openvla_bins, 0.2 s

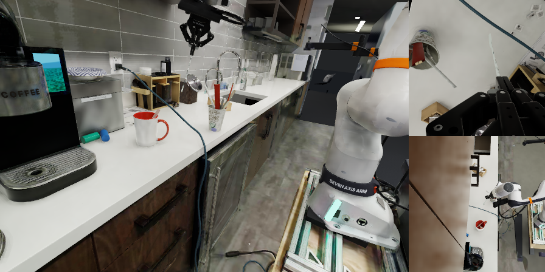R -45 -328 764, -26 70 67, -95 -32 -3, 2. Camera 554, 9 -91 -40

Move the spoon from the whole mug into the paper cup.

140 121 136 127 123 119 0
